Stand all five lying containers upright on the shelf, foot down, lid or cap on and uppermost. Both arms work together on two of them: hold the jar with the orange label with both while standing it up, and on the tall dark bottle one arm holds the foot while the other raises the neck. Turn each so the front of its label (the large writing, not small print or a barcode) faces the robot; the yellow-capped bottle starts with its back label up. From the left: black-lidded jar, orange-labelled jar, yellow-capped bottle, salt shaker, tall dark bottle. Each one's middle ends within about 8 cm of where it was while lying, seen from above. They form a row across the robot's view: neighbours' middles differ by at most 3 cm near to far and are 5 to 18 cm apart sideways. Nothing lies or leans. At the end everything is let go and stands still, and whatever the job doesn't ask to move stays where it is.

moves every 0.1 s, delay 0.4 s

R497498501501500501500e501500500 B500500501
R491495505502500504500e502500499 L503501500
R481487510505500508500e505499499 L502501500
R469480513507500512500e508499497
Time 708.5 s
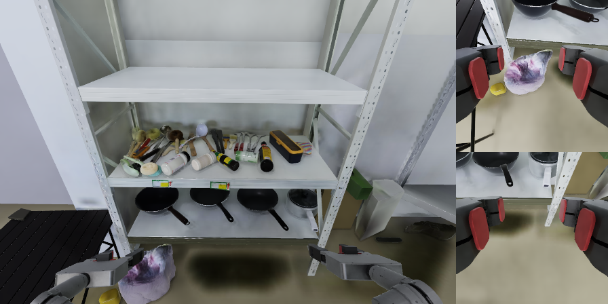C530 R604696396500568574600500499106e613638248 L393711397497566575600501503106e392640244 E500530

R459471515508499516500e511498497
R450466513508499520500e514497497 L502501499
R442459510508498524500e516497495
R436455504508497528500e517496494
R434450497506497531500e519495493
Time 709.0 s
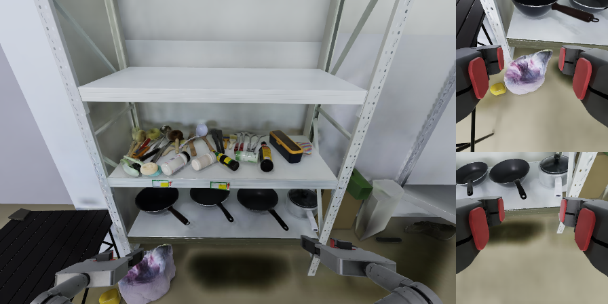C530 R593688401490561579599515500106e616638247 L393711397497566575600501503106e392640244 E500530

R432447488503496534500e520494493
R434444481501495536500e520493493
R439443474499494538500e520493492
R446443468496493539500e520492492
R455443464493493539500e520491493
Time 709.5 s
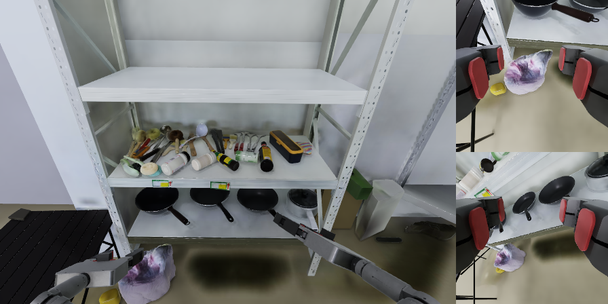C530 R560664402461538584579561509106e625636244 L393711397497566575600501503106e392640244 E500530

R465444463491493538500e519491493
R475448463490492536500e519490494
R485452466489493535500e518490495
R494457470488494533500e516490495
R501463475487494530500e514491495
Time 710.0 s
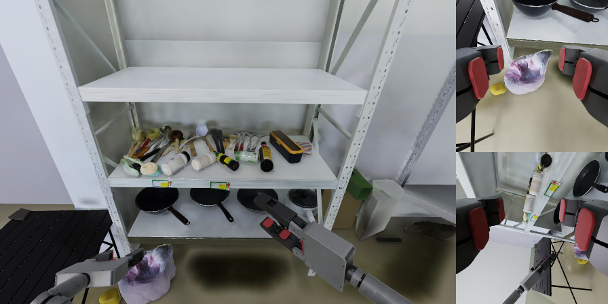C530 R530634386435506576518598507106e636631241 L393711397497566575600501503106e392640244 E500530

R506469480488494526500e512492496
R508475485490496522500e510493496
R509481489492497517500e507495497
R508487493494498513500e505496498
R506493497497499507500e503498499
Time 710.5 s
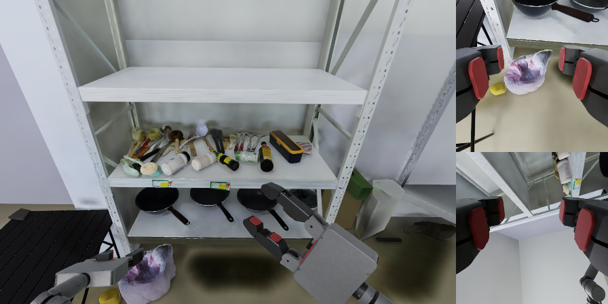C530 R525611369430481569460590484106e644626238 L393711397497566575600501503106e392640244 E500530

R503498500e501500499
hold
hold
hold
hold
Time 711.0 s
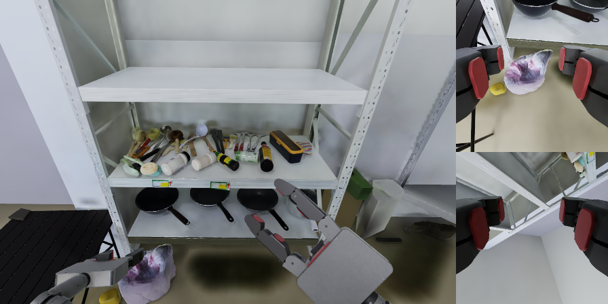C530 R528604365432473568441575471106e648624237 L393711397497566575600501503106e392640244 E500530

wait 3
L500498503e500500503
L500493508499500500500e500499511
L501487515498501499500e500497522
L505478523497502499500e499495533
L512470528496504498500e499491543
L520461529496507498500e499487549
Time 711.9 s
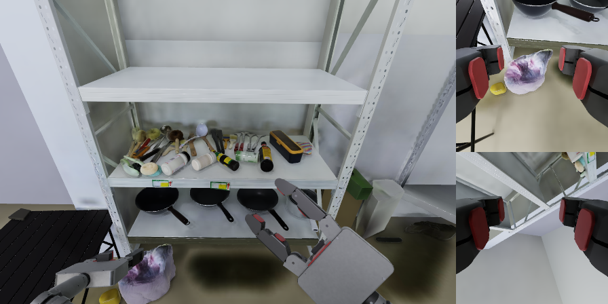C530 R528604365432473568441575471106e648624237 L393711397497566575600501503106e392639246 E500530

L530452528496510497500e500481553
L540443525496514497500e500475557
L548432520496518497500e499469558
L554425511497521498500e499464556
L558418501499524499500e499461551
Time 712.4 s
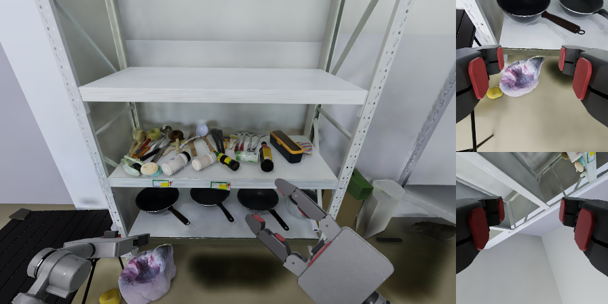C530 R528604365432473568441575471106e648624237 L398699408503571571600499497106e392636262 E500530

L556418491501526500500e499459545
L552419483502527501500e500458539
L544425477503525503500e500459534
L535434473504523503500e499463526
L526447474504520503500e499469519
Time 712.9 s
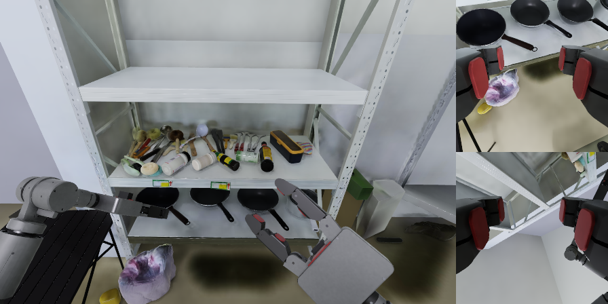C530 R527605362433473569440575472106e645625234 L425661413532574559591494459106e389619291 E500530

L518461478504515503500e500476513
L510477487503509502500e500486507
L503491495501503501500e500494503
hold
hold
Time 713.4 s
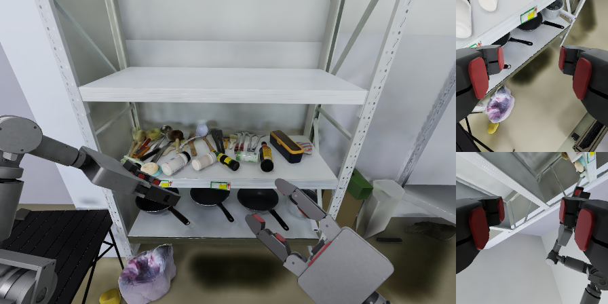C530 R528604365432473568441575471106e648624237 L445628403550573547568501426106e391600306 E500530

hold
hold
B505502501
B510503502
B514505503
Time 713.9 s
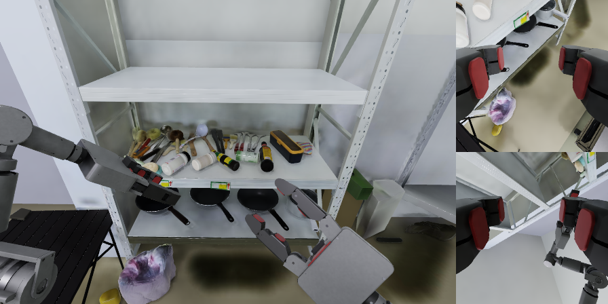C530 R528604365432473568441575471106e648624237 L447624400551573546564503423106e391597308 E500530

B518506503
B519507503
B519507503
B519507504
B519507504
B519507504
B519507504
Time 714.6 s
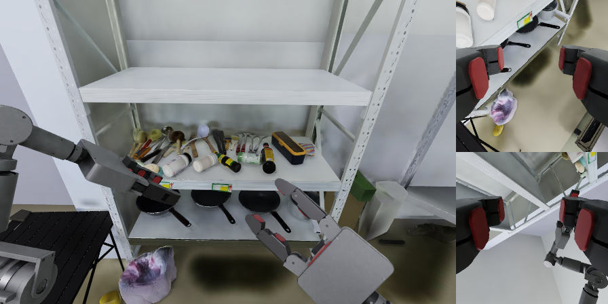C530 R522606363433473569440575472106e639626233 L441626400552573545563503422106e384599308 E500530

B519507504
B519507504
B519507504
B519507504
B519507503
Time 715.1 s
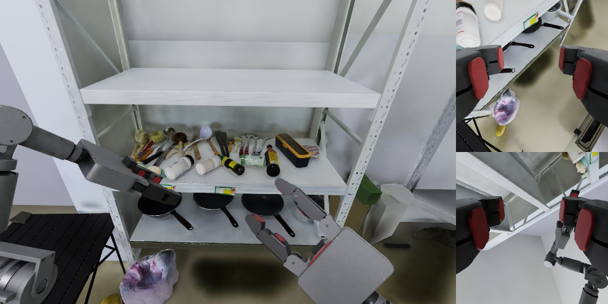C530 R527604363433473569441575472106e646624235 L445624399551573545563503423106e389597307 E500530

B519507504
B519507504
B519507504
B519507504
B519507503
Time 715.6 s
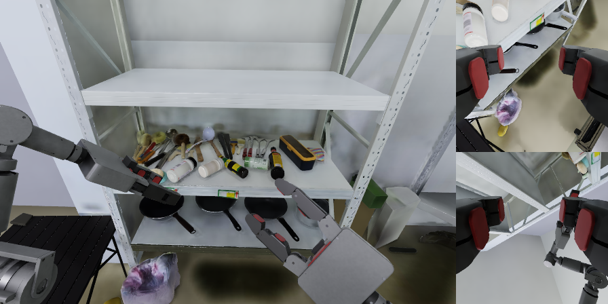C530 R527603362434473570440575473106e644623232 L446623400552573545562503422106e389596308 E500530

B519507504
B519507504
B519507504
B519507504
B519507504
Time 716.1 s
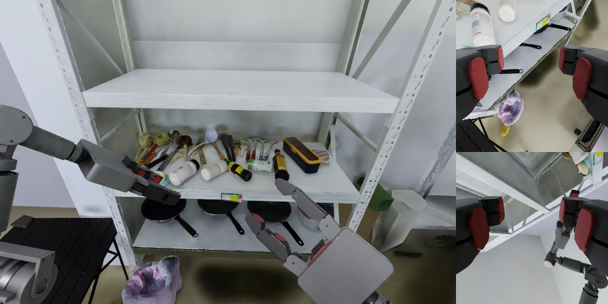C531 R530609360433473569440575472106e648629231 L449629396552573545563503422106e392602304 E500530

B519507504
B519507503
B519507503
B519507503
B519507504
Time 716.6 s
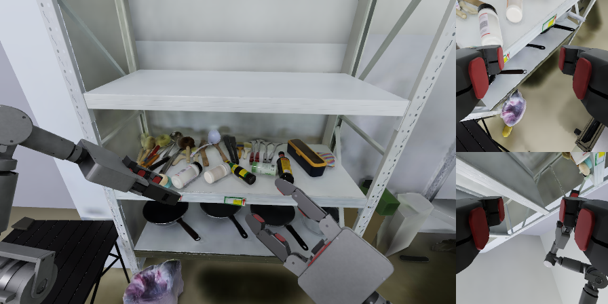C529 R529602363433473569441575472106e648622235 L448622400551573545563503423106e392595308 E500530

B519507504
B519507504
B519507504
B519507504
B519507504
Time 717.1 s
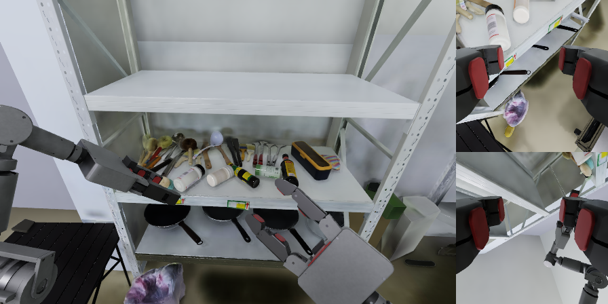C530 R528602368433473569440575472106e646622239 L447621405552573545563503422106e390595313 E500530

B519507504
B520507504
B520507504
B520507504
B519507503
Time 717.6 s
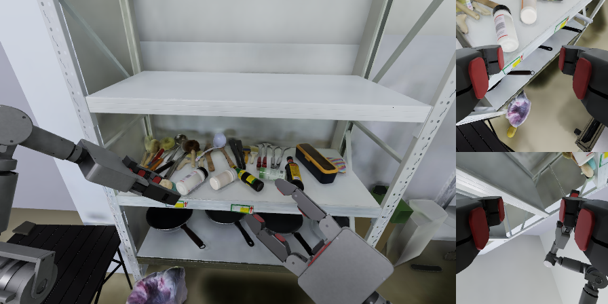C530 R526604359433473569440575472106e644624230 L445623396552573545563503422106e388597304 E500530

B519507504
B519507504
B519507504
B519507504
B519507504
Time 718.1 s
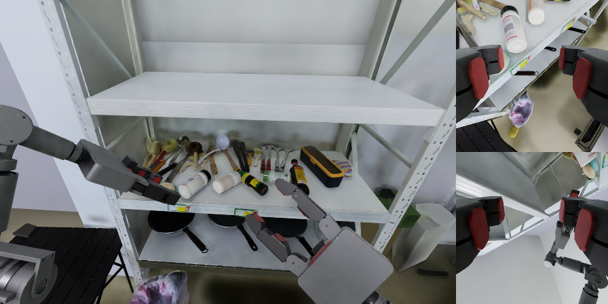C530 R529605361432473568441575471106e649625233 L447624397551573546564503423106e392598304 E500530

B519507504
B519507503
B519507503
B519507504
B519507504
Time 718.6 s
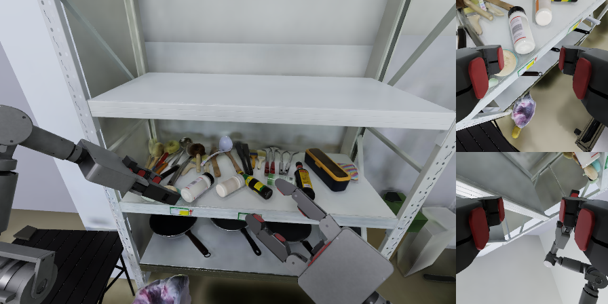C530 R529605362433473569441575472106e647625234 L447624399551573545563503423106e391598307 E500530

B519506504
B519506504
B519507504
B515505503
B510504502
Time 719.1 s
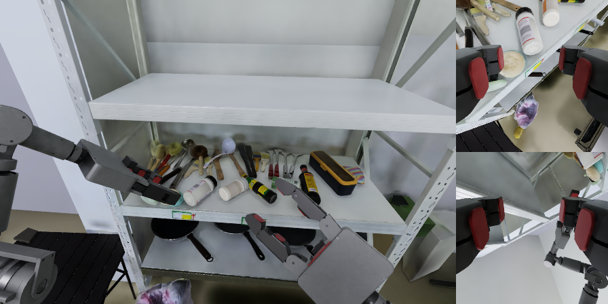C530 R530604361433473569440575472106e648624232 L448624398552573545563503422106e392597306 E500530

B506502501
hold
hold
hold
hold
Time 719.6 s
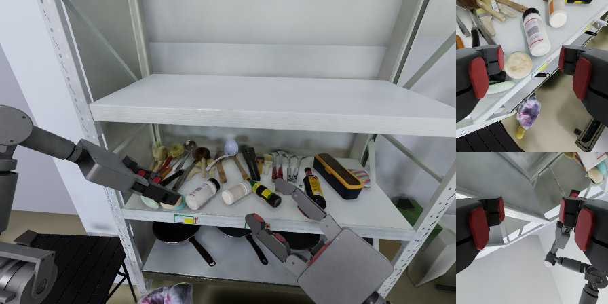C530 R529603363433473569440575472106e647623234 L448623400552573545563503422106e392596308 E500530

L519506510e510499502
L555517526499499500500e530498504
L563518528e535496504
L536508514e519499502
L508501504
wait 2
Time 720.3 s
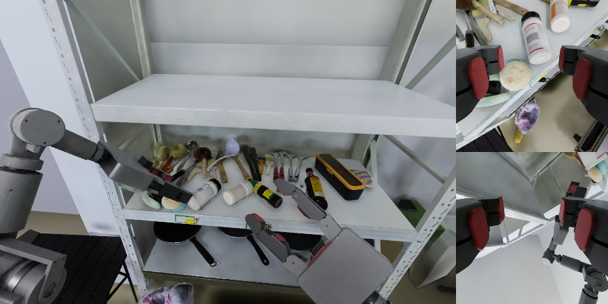C530 R529603363433473569440575472106e647623233 L461628406551574544563503423106e397596309 E500530

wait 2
L501505501
L502511503
L503513504
L503514503
L503514503500500501500e493504499
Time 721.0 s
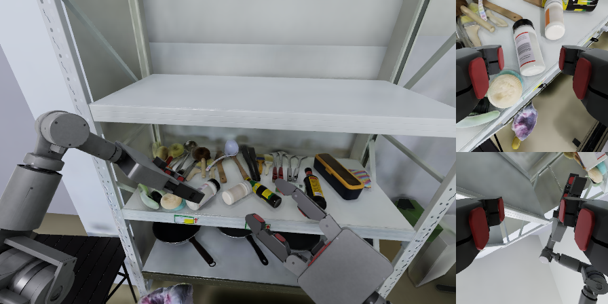C530 R529603363433473569440575472106e647623233 L467629408551573545563503423106e401595309 E500530

L504514503e492502499
L503512503
L504511505
L506511506
L507511506
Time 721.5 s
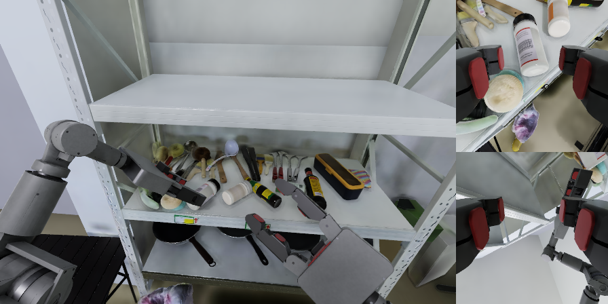C530 R529603363433473569440575472106e647623233 L468635410551573545564503423106e401598308 E500530

L507511506e497498501
L507511506e496497502
L506511506
L506509505
L503505503500500501460
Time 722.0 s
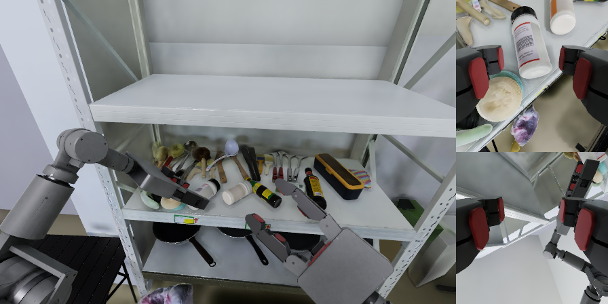C530 R529603363433473569440575472106e647623233 L470641413550574545564503423106e400599308 E500530

L502501501500500501460
L500500500500500500460
L500499500500500499460
L500500500500500500460
L501500500500500500466
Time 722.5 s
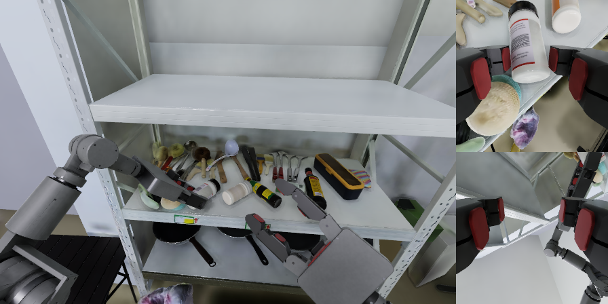C530 R529603363433473569440575472106e647623233 L473646415550574545564503423069e400599308 E500530

L500499500500500500472
L500499500500500500473
L500500500500500500473
hold
L500494500
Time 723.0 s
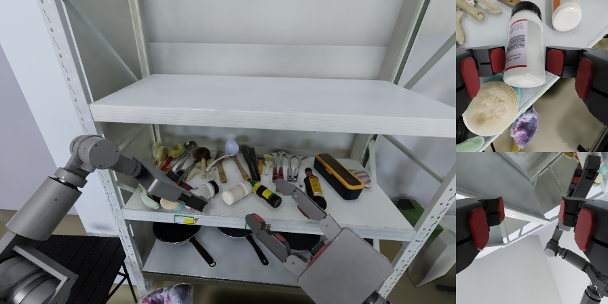C530 R529603363433473569440575472106e647623233 L473647414550574544564503423040e400598308 E500530

L500488500
L500485500
L500487500e493490505
L501487500e492490505
L500486501
L500485500
L499485500
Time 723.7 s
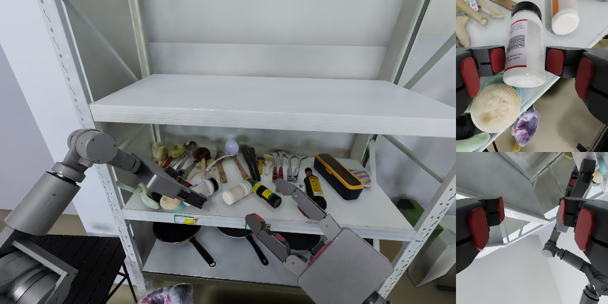C530 R529603363433473569440575472106e647623233 L473642414550575545564503423040e400596309 E500530

L500485500
L500488500
L500494500
hold
hold
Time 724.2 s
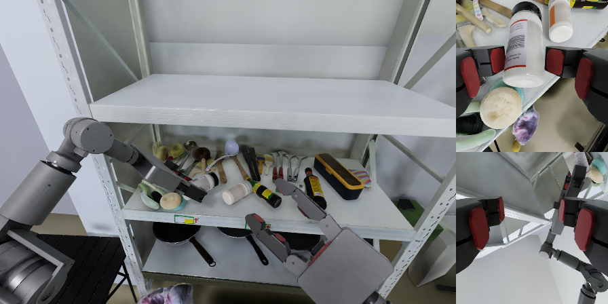C530 R529603363433473569440575472106e647623233 L473635414549575545564504423040e398591311 E500530

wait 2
L502500500499500499490e499500500
L508498498499499495490e496503499
L516495496498497491490e491507497
L524492493496496487490e488508496
L530489490493496482490e484510495
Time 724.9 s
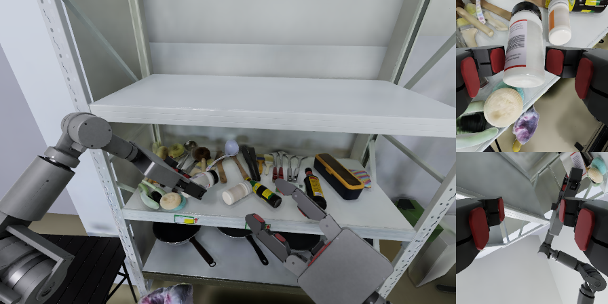C530 R529603363433473569440575472106e647623233 L473633414550575544564503423040e398590312 E500530

L535485485491495478490e480512493
L539482478488495476490e477514490
L540478472485495474490e475515489
L539473467481494471490e473515486
L536469462478494470490e471516484
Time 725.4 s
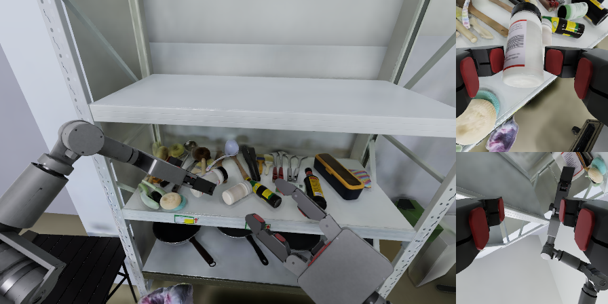C530 R529603363433473569440575472106e647623233 L485628411563565542567482428039e393593310 E500530

L531467459474495469490e471514483
L526465457470495469490e471512482
L519463459466495469490e471511481
L512464461464496470490e472509480
L506467467463496472490e473507480
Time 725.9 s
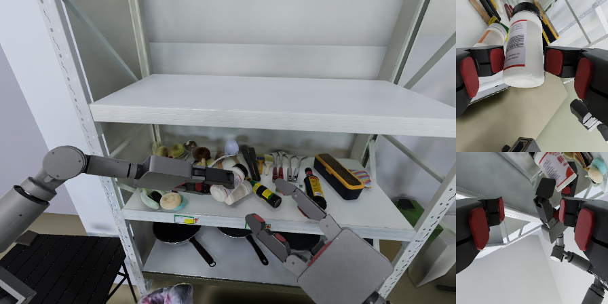C530 R529603363433473569440575472106e647623233 L504615394586539533551430450039e379601303 E500530

L500471472461497473490e474505480
L495476479461497475490e476503481
L491482487462496478490e478502482
L489488492464497480490e480501483
L488494496467497483490e483500485
